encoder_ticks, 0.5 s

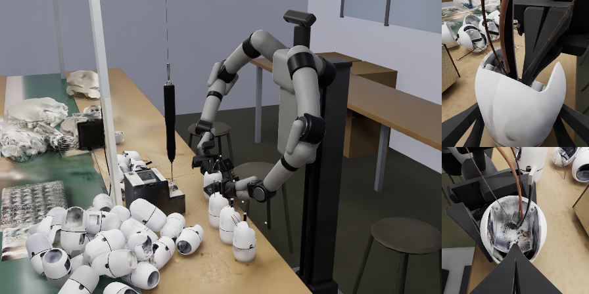R joints -35 51 -76 -98 25 -12 -28, 334 -5 75, 5 86 -50, 100 -6 0, 0. L joints -29 46 -86 -82 32 -40 -6, 334 20 52, 40 -89 -23, -91 -41 0, 70. Camera 930 1692 857, -33 -88 -34, -94 35 0
1649,2626,1189,938,2332,1916,1725,0,1718,2567,1075,1116,2410,1589,1981,70

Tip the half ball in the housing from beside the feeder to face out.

1681,2581,1206,966,2324,1898,1734,0,1718,2566,1075,1117,2408,1588,1984,62
